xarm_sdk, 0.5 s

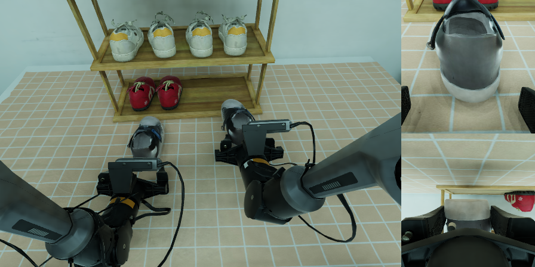R 378 -121 71, 93 2 -38, -3 100 -1, 66. L 324 128 29, 91 -1 -41, -1 -100 -1, 98. Camera 6 -25 496, 68 1 -73, -1 -100 -2
right.set_servo_cartesian([378.4, -121.1, 71.1, -177.9, 67.8, -176.5])
right.set_gripper_position(563)
left.set_servo_cartesian([324.4, 127.6, 28.9, -179.0, -66.0, -1.7])
left.set_gripper_position(832)

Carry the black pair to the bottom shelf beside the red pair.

right.set_servo_cartesian([390.0, -130.3, 85.8, -180.6, 71.2, -178.9])
right.set_gripper_position(221)
left.set_servo_cartesian([372.4, 118.3, 22.8, -178.5, -67.0, -2.5])
left.set_gripper_position(492)
